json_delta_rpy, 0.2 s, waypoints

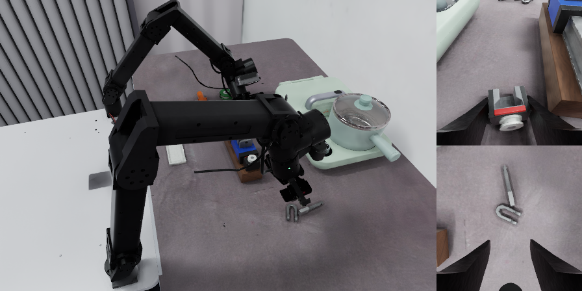R 402 -266 120, 26 -1 -97, -1 -100 1, 45. L 448 106 19, 11 -85 -51, -99 -13 1, 42. Camera 136 -619 687, 19 68 -71, 96 -27 -1

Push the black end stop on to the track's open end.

{"right": {"position": {"x": 0.1, "y": 0.0, "z": 0.0}, "rotation": {"roll": 0.0, "pitch": -0.1, "yaw": 0.0}, "grip": 0.51}, "left": {"position": {"x": -4.9, "y": 1.8, "z": 45.4}, "rotation": {"roll": 2.6, "pitch": -1.1, "yaw": -0.6}, "grip": 0.32}}
